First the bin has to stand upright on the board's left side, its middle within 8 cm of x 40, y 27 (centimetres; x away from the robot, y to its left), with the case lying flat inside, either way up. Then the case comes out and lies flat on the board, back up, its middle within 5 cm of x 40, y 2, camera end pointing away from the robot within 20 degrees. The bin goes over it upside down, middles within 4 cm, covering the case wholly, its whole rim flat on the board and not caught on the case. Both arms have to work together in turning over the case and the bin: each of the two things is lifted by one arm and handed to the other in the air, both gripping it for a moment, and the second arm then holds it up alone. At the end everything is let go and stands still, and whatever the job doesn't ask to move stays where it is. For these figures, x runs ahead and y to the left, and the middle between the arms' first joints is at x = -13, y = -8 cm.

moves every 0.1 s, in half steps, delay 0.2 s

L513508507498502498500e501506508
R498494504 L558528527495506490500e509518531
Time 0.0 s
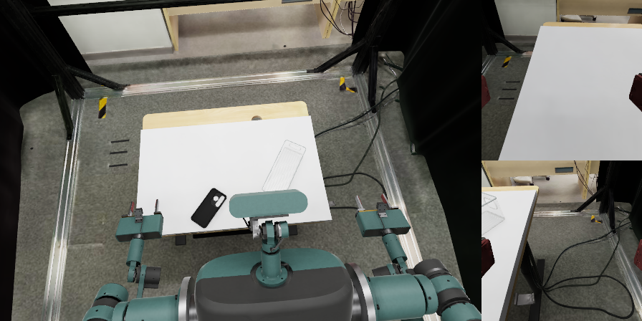C567 R610779329493539592600502507087e620754189 L400789328492539592600497509086e415769189

R498494504 L616548554490514481500e519532562
R498496502 L670552575484524477500e524542592
R498498502 L722542581482534478500e530544619
L758520576483542485500e535536635
L770494563484548495500e537524650
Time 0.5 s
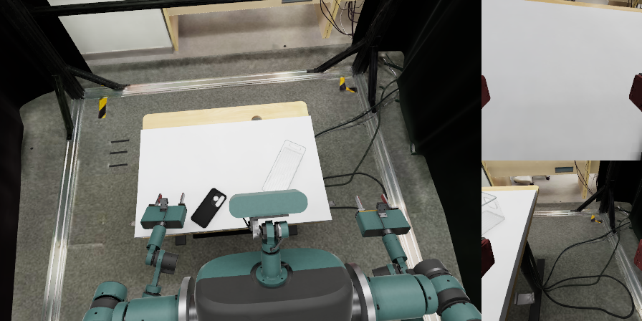C567 R610779329493539592600502507087e620754189 L429801340511549587599485496086e419775205

L764470540487552507500e539510656
L732458516494550518500e538494646
L693456500500546524500e535482631
L643462492504536524500e531476609
L595470492504526522500e523476580
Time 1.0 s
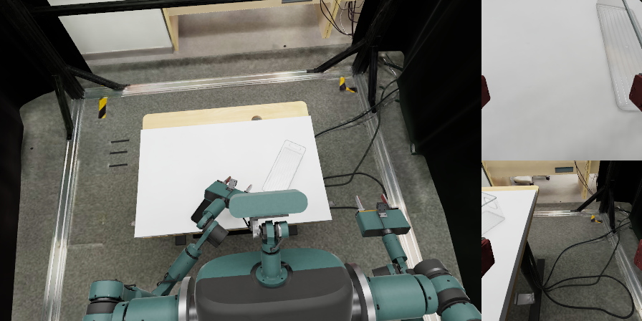C567 R610779329493539592600502507087e620754189 L500798350543563565587490452086e428778244

L553482494503514514500e516484546
L520492496502504504500e505494514
L506496497
L506498499
L506498497
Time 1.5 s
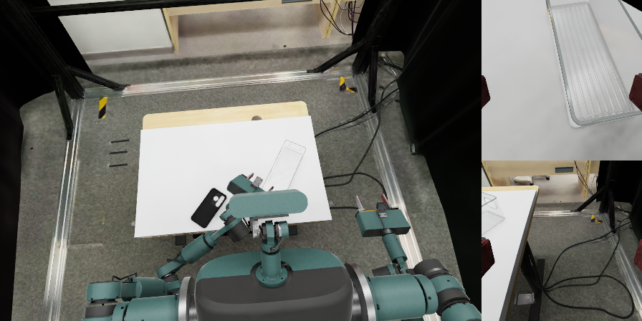C567 R610779329493539592600502507087e620754189 L513794350543567561581501441086e433774258

L504498496
L504498496
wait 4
L505506508500496500482
L513512517502490498482
L517514517502488498493e550494474
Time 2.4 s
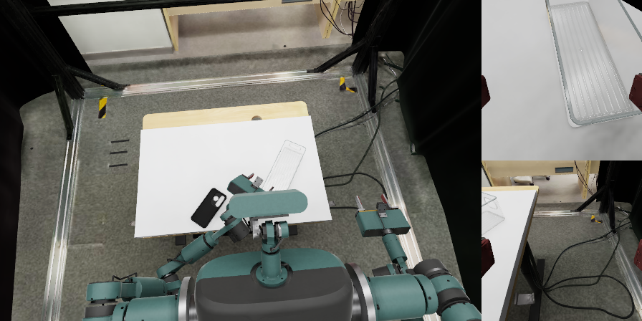C567 R610779329493539592600502507087e620754189 L514794350543567561582501442075e435774258

L517514517500488500500e559492471
L511506509498494500500
L509506509500494500481
L513514515502490500482e539490485
L515516517500490500493e546486484
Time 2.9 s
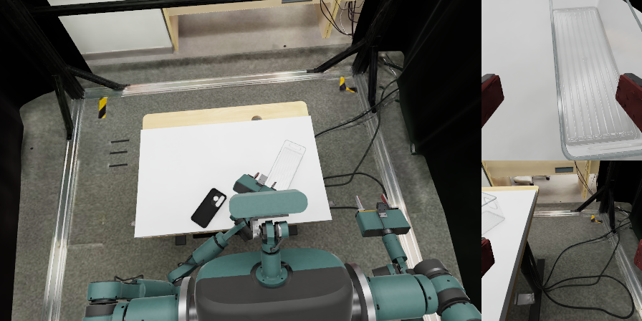C567 R610779329493539592600502507087e620754189 L517797354538566565586500449063e443772254

L515514515500490500500
L509508509
L504510502500498500479
L502518500500500500479
L500522500500500500492
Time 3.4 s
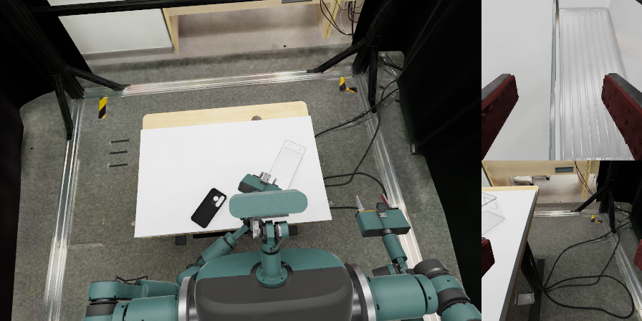C567 R610779329493539592600502507087e620754189 L520801357533566568590501456038e450770252

L500520502e511498487
L500516500e513498487
L502514498
L500508500500500500469
L500502500500500500469
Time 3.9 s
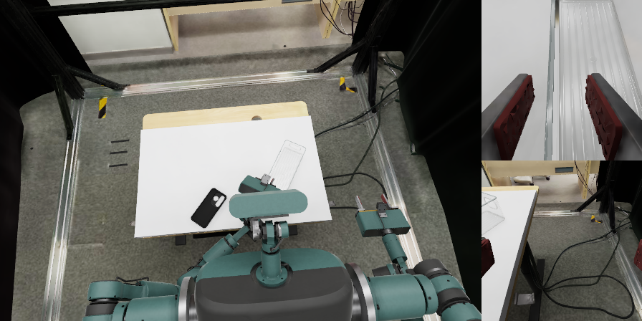C567 R610779329493539592600502507087e620754189 L520805357533566568590501456030e451770251

L500500500500500500484
hold
hold
hold
L500488500
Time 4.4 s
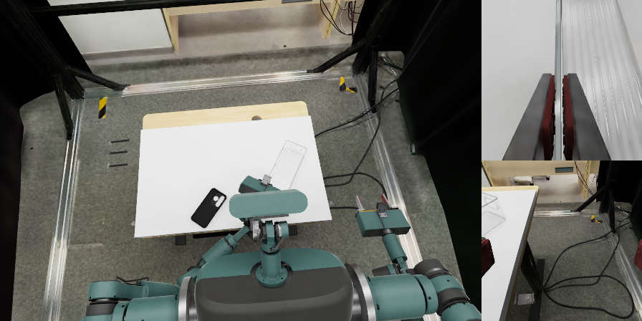C567 R610779329493539592600502507087e620754189 L520806357533566568590500457003e451770251

L500476500
L500472500
L502472500
L500476502
L500488500
Le511496493
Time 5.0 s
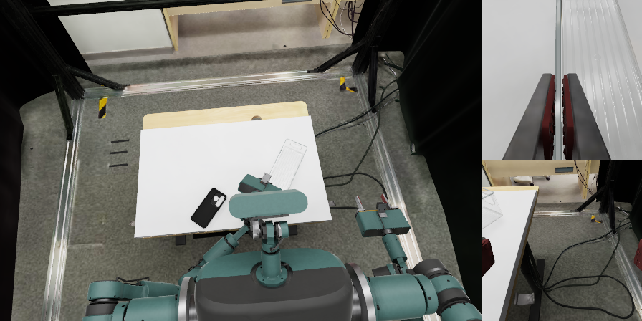C567 R610779329493539592600502507087e620754189 L520800357532566568590501456003e453769251

Le511496493
hold
hold
hold
hold
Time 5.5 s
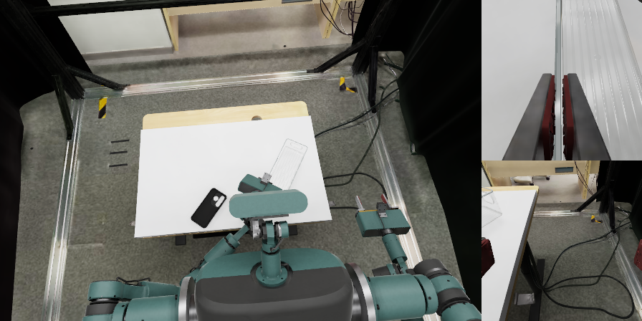C567 R610779329493539592600502507087e620754189 L520800357532566568590501456003e454769249

hold
L492498503500498498497e502500498
L469492511498494496497e501502492
L436490521497488494497e501502484
L399490526497480490497e502504474
L366492523495474490497e503504464
L334498516495470490497e503502460
L307504504497468492497e504502454
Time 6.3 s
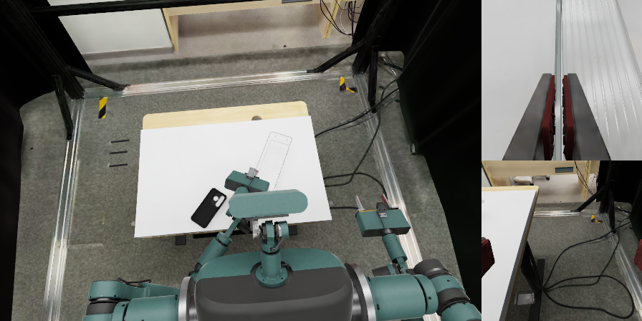C567 R610779329493539592600502507087e620754189 L502797362528565570594495467003e454770245

L287508484498464496497e504500452
L279512459498462502497e506498450
L282510439497464506497e506496454
L296508422497468508497e506496456
L321502414497472512497e505494462
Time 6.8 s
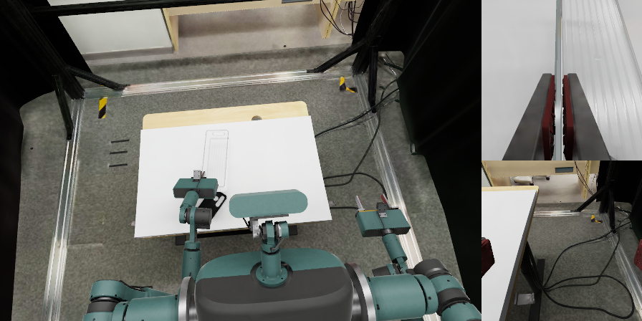C567 R610779329493539592600502507087e620754189 L441797356503566575600492503003e456770233

L354498419497476512497e505494468
L395496433497482508497e504494476
L441498459499490506497e503496486
L481500486e501498494
hold
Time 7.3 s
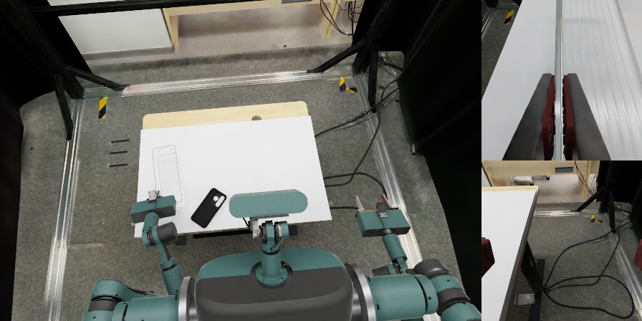C567 R610779329493539592600502507087e620754189 L407796338484566573598500521003e457769225

hold
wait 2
L500512500
L500524500
L498528498
L498528498
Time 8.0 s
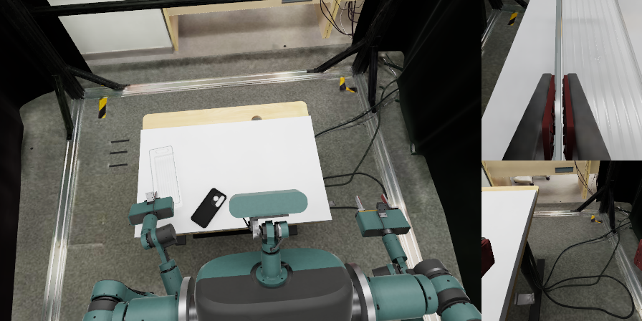C567 R610779329493539592600502507087e620754189 L406797338483566573598501522003e457768224

L500528498498500498497
L500528498
L500522500
L500510500500500500527
L500502500500500500527
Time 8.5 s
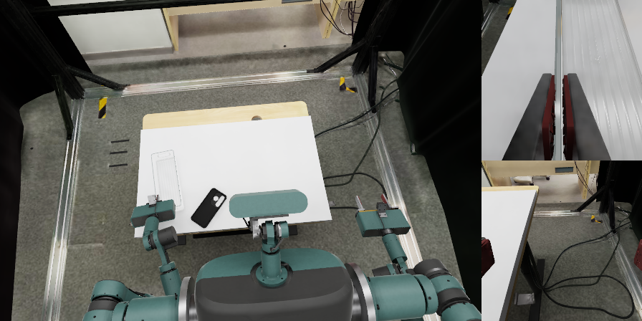C567 R610779329493539592600502507087e620754189 L406805337483567573598500522003e455769222

L500500500500500500516
hold
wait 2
L500488500
L500476500
L500474500
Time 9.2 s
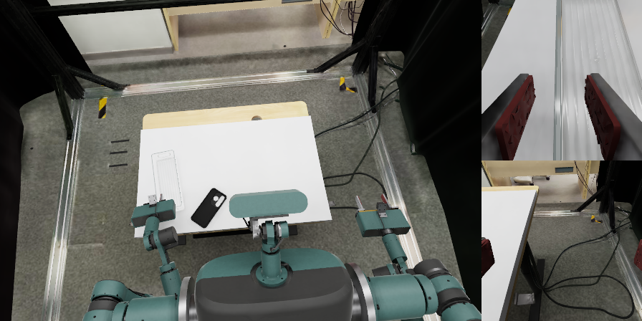C567 R610779329493539592600502507087e620754189 L406805337484566573597500522029e455769222

L500472500
L500472500
L500474500
L500474500
L500472502
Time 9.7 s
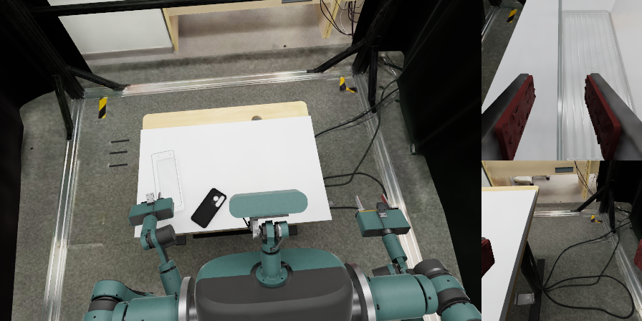C567 R610779329493539592600502507087e620754189 L406797337484566573597500522029e456769224

L500472502
L500472500
L500484500
hold
hold
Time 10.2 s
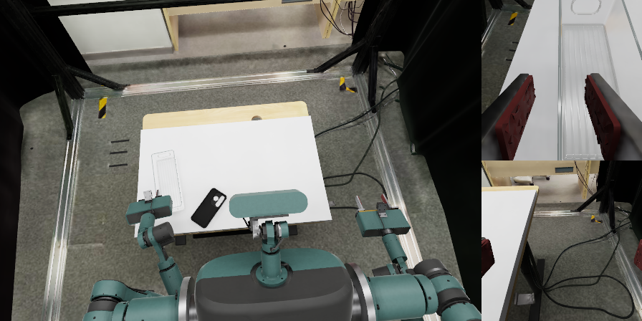C567 R610779329493539592600502507087e620754189 L406791337484566573597499522029e458768227

hold
L502500502e498502502
L510500505498500496500e494504503
L521502508499500490500e491506507
L533502515499500486500e489506507
L543502518500500482500e485510511
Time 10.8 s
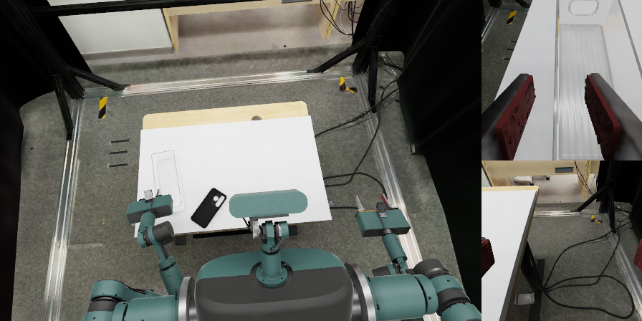C567 R610779329493539592600502507087e620754189 L408791338485567573597497523029e457769228

L549502516498500478500e481512510
L557502515494500475500e477512516
L563502515492500475500e474514518
L567506512490498475500e472514518
L570506506488498475500e472514520
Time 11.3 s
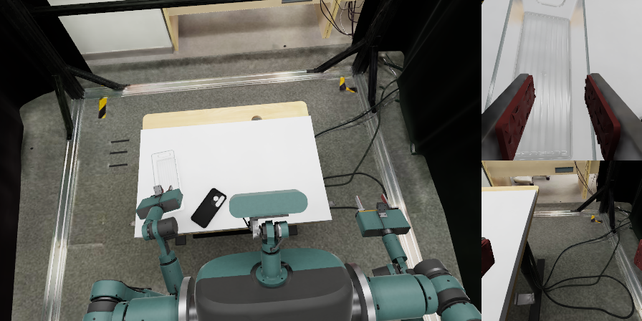C567 R610779329493539592600502507087e620754189 L421792342499571570595478524029e452771231

L570508500484498475500e470512522
L567510494482496476500e466512525
L563512487480494480500e464512525
L558516481475492484500e466510527
L550518474475490488500e463510529
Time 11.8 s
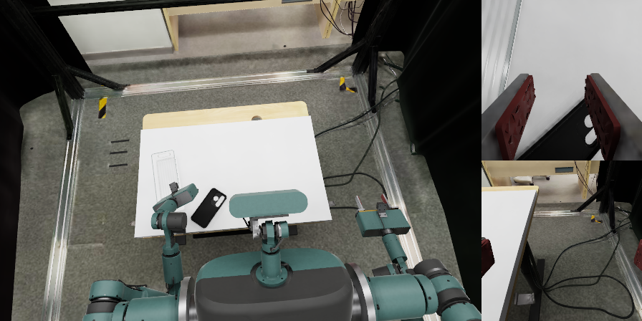C567 R610779329493539592600502507087e620754189 L441795341515580558585459534029e443775238

L543518470475490492500e464508527
L533520465472488496500e463506529
L521520462474486500500e463506529
L512520459474484504500e464504527
L504520458475482506500e466502527
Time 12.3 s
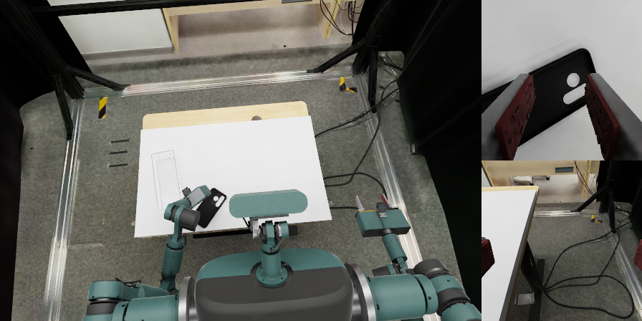C567 R610779329493539592600502507087e620754189 L451799334517590540577463552029e434777245

L495518459479482510500e466502523
L487518461481482512500e468500523
L481516462483482513500e470498524
L479512466485482515500e474498522
L476510472487482517500e478496522
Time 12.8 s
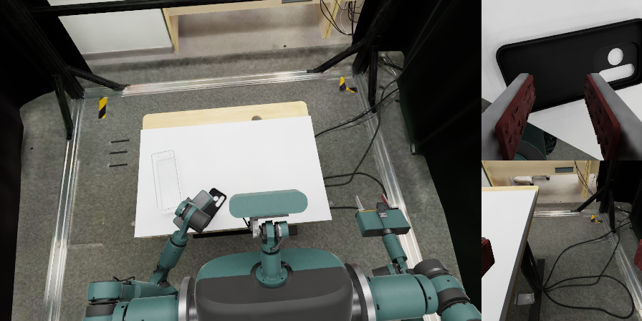C567 R610779329493539592600502507087e620754189 L450805321502598520567484573029e425777252

L476506476491484515500e478496518
L478504478493488511500e481498512
L481504482495490512500e485498511
L485504489497492510500e491498507
L490502495498496504500e496498504
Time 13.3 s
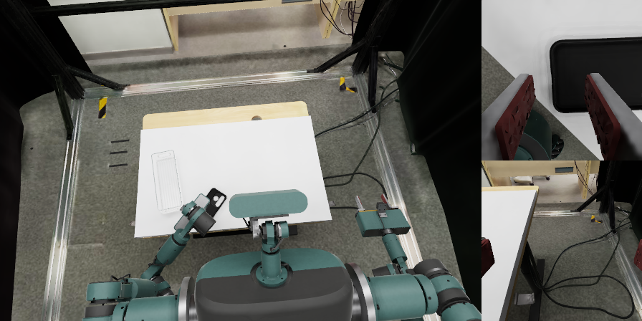C567 R610779329493539592600502507087e620754189 L445807315489599511558497582029e420777256

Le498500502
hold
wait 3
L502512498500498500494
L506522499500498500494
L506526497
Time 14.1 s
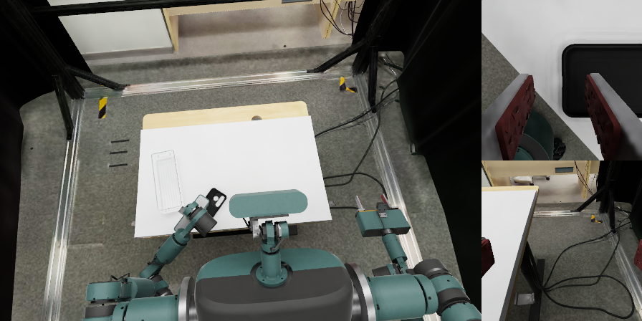C567 R610779329493539592600502507087e620754189 L444808314486599509555500583026e419777256

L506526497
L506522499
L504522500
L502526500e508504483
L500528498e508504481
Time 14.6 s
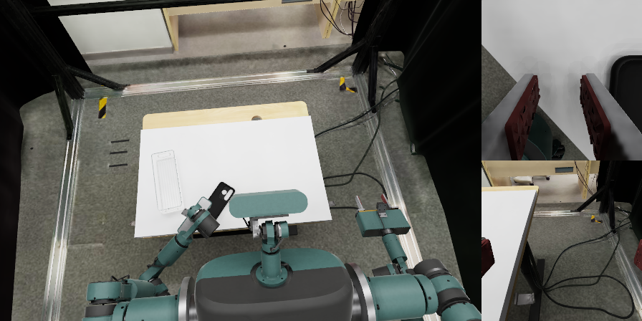C567 R610779329493539592600502507087e620754189 L445814313486599509555500583024e418777254

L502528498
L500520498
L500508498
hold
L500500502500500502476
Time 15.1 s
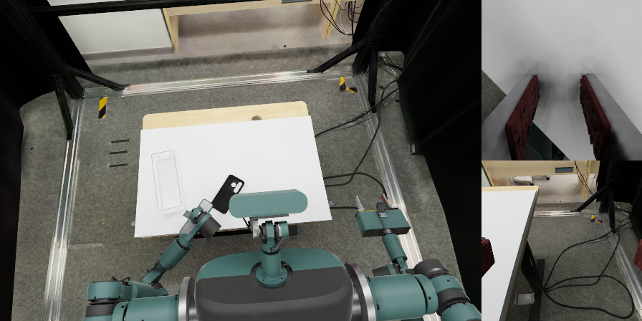C567 R610779329493539592600502507087e620754189 L446820313486599509555500584024e419778251

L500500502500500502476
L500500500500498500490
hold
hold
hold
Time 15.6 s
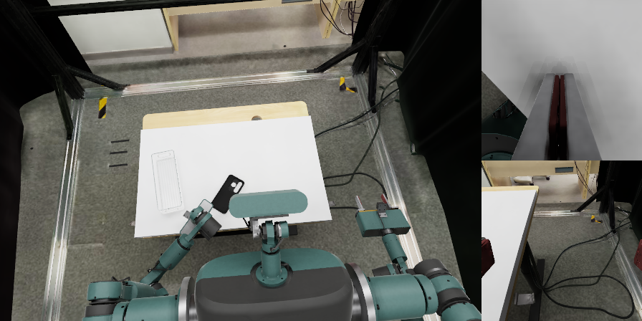C567 R610779329493539592600502507087e620754189 L445820313485598509555501584000e419778251

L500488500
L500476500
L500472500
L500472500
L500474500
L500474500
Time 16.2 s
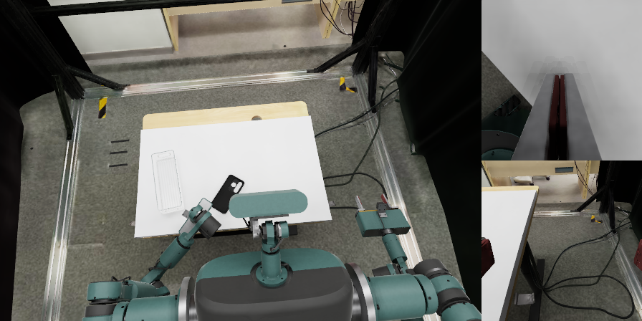C567 R610779329493539592600502507087e620754189 L445815313485598508554501584000e420778253

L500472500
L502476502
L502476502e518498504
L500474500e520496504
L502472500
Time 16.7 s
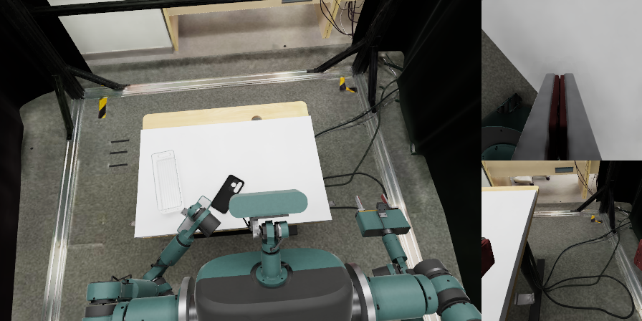C567 R610779329493539592600502507087e620754189 L445808313485598509554501584000e422777255

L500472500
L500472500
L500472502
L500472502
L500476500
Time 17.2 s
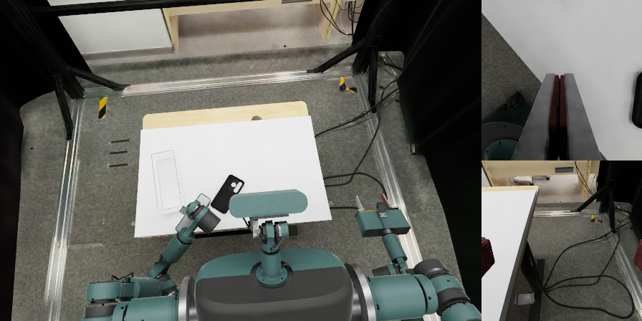C567 R610779329493539592600502507087e620754189 L445801313485598508554501584000e426776258

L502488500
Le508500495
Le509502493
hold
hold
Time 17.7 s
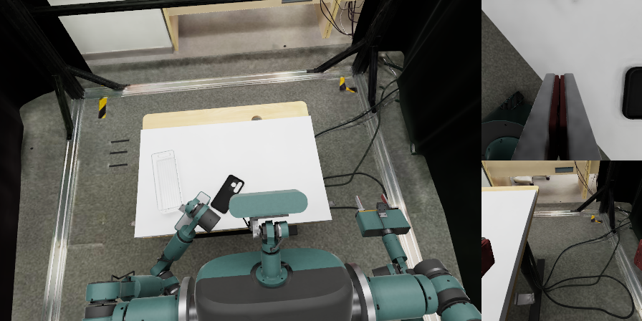C567 R610779329493539592600502507087e620754189 L446797313485598509554501584000e428774260

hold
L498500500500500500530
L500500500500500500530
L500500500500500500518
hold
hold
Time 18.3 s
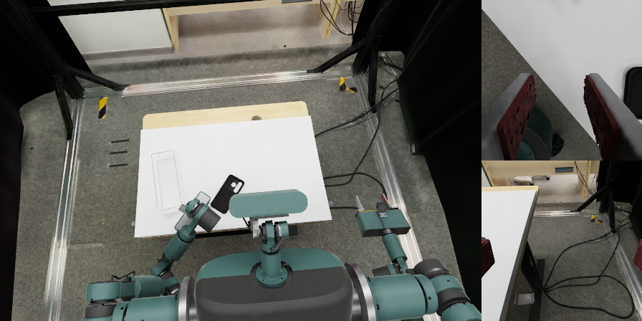C567 R610779329493539592600502507087e620754189 L446797313485598509554501584029e428774260

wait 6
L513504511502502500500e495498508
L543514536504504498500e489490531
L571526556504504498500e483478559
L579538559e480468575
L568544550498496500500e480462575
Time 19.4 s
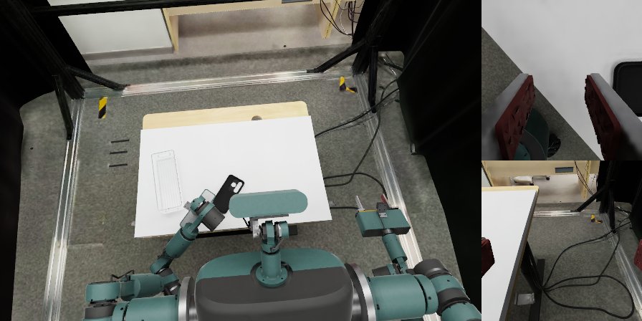C567 R610779329493539592600502507087e620754189 L452799318485598511555499584029e427773264

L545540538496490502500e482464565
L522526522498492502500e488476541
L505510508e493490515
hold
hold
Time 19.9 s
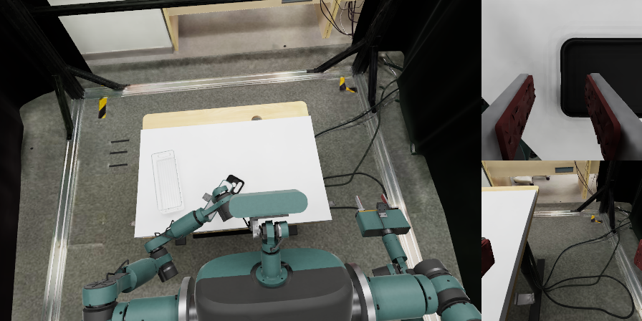C567 R610779329493539592600502507087e620754189 L465809328485598509551500586029e423765279

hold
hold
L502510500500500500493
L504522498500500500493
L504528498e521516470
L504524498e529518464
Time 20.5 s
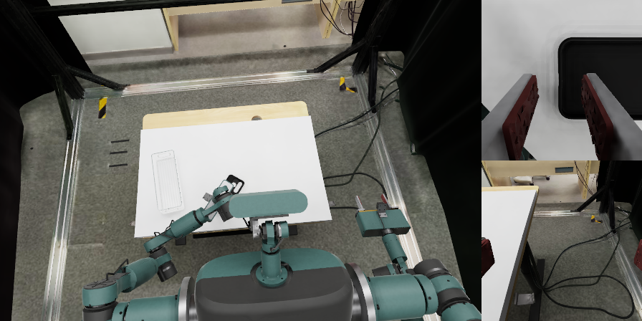C567 R610779329493539592600502507087e620754189 L465811328485598509551500586023e423766278

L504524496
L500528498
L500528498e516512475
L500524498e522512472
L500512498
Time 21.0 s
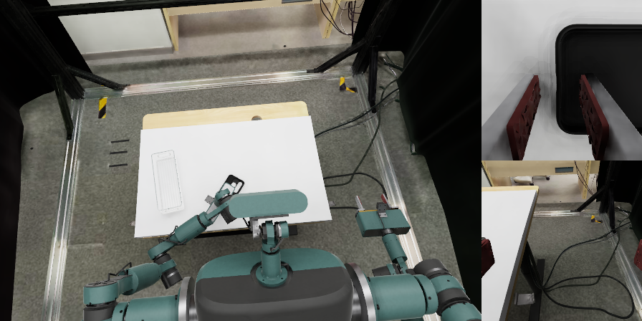C567 R610779329493539592600502507087e620754189 L466818328484598509551500586023e426768273

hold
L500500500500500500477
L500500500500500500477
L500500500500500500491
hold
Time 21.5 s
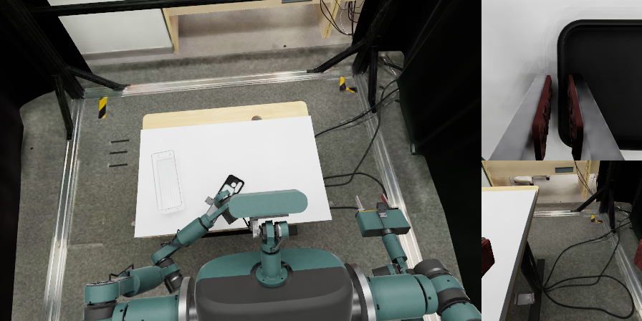C567 R610779329493539592600502507087e620754189 L466820327484598509551501586005e429770270

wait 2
L500488502
L500476500
L500474500
L500474500e523500492
L500472500e527500490
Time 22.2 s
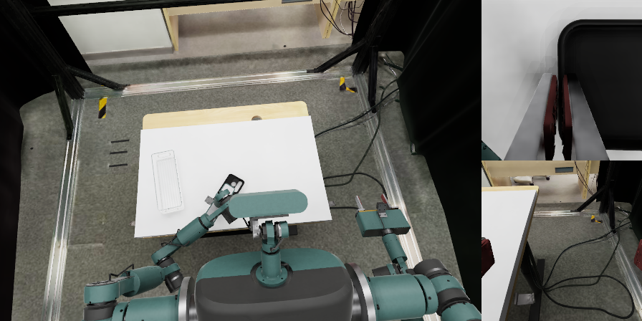C567 R610779329493539592600502507087e620754189 L466817327484598509551501586002e429769271

L502472500
L500472500
L500476500
L500478500
L500474500e522496496
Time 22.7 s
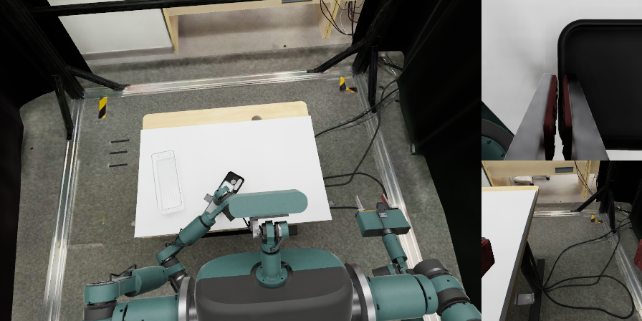C567 R610779329493539592600502507087e620754189 L466809327484598509551501586002e434768271

L500472500e524496496
L502472500
L500472500
L500472500
L500474500
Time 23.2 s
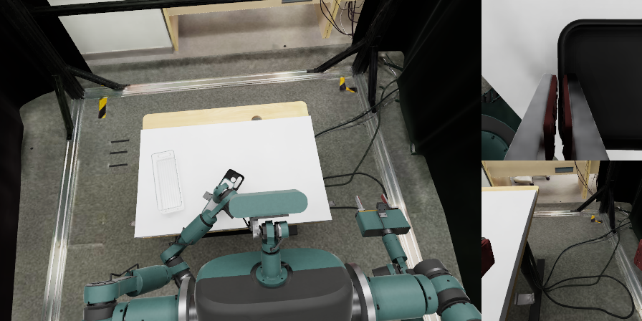C567 R610779329493539592600502507087e620754189 L466802327484598508551501586002e437767271

L500478502e520494500
L500488500e516496495
L502496498
hold
hold
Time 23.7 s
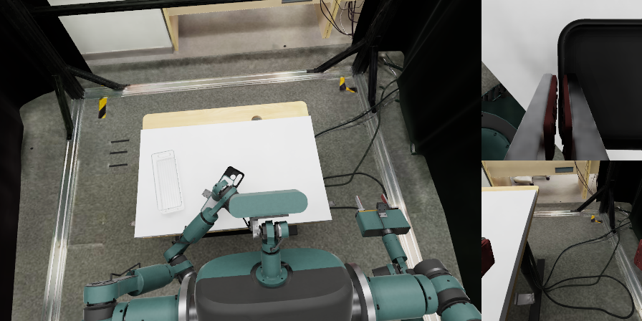C567 R610779329493539592600502507087e620754189 L466797328485598509551500586002e440766272

L492500505500496500498e498500502
L472500520500486500498e496498506
L445498533500476500498e493496509
L420496541502464500498e489494511
L402498544502456500498e487494513
L388498541502452500498e487492515
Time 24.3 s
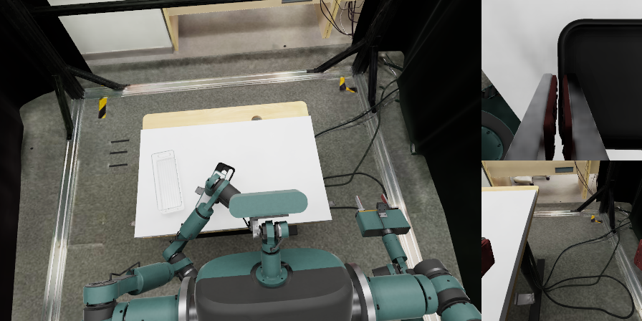C567 R610779329493539592600502507087e620754189 L458797332484598506539500592002e439765273

L385498530502450500498e489492515
L388500519500452498498e491490513
L397502507498456498498e491490513
L414504499498462500498e493492511
L438502497498472500498e495494508
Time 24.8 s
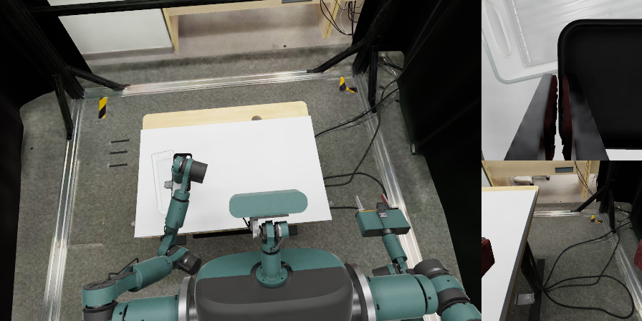C567 R610779329493539592600502507087e620754189 L428796340483599500495500600002e436763277

L464502497500484500498e497496506
L488500501e500498502
hold
hold
hold
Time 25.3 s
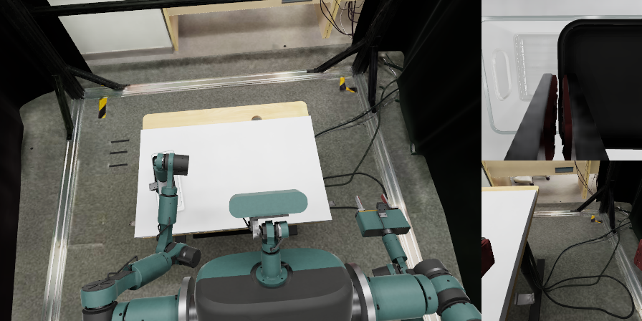C567 R610779329493539592600502507087e620754189 L417797339483599496478500598002e435762278

hold
L500512500
L500524500
L502528498
L502528498
L500528498
L500528500
L502528500
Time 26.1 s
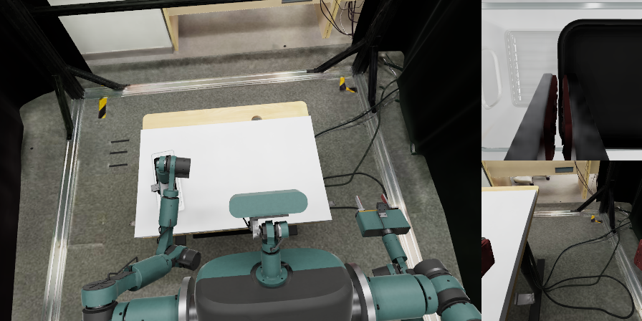C567 R610779329493539592600502507087e620754189 L417803340483598496478500597002e435763276

L502518498
L500520498
L500526500
L500526500
L500524500
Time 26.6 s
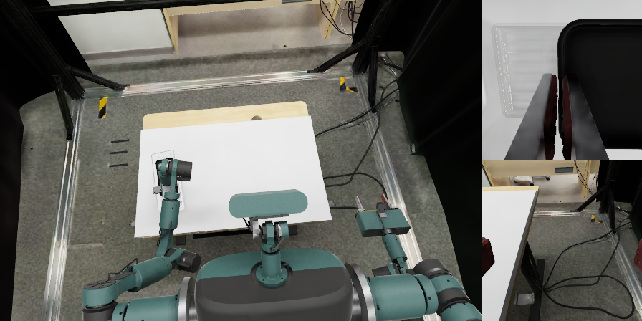C567 R610779329493539592600502507087e620754189 L417809340483598496478500597002e435765274

L500522498
L500520498e486506497
L500518500e486506499
L500516500
L500514500
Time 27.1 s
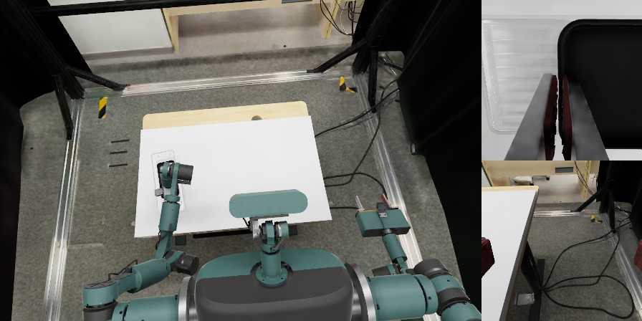C567 R610779329493539592600502507087e620754189 L417816340483598496477500597002e433766272

L500514500
L500508500
L500502498498500500518
L500500498498500500518
L500500500500500500509
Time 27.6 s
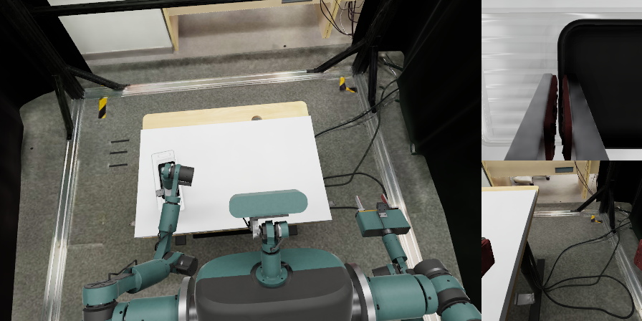C567 R610779329493539592600502507087e620754189 L417819340483598496478500598006e432767272

hold
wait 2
L500488500
L500476500
L500472502
L500474502
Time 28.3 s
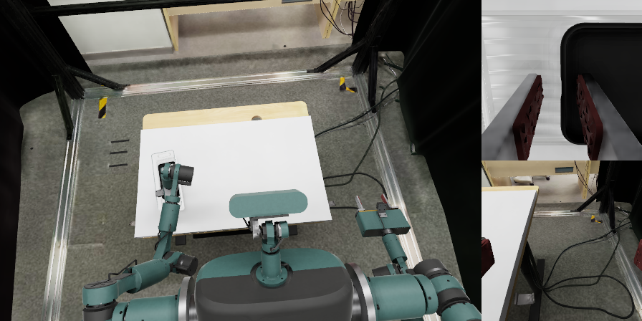C567 R610779329493539592600502507087e620754189 L417817339483598495477501597019e432767272

L500486500
hold
hold
hold
L500512502
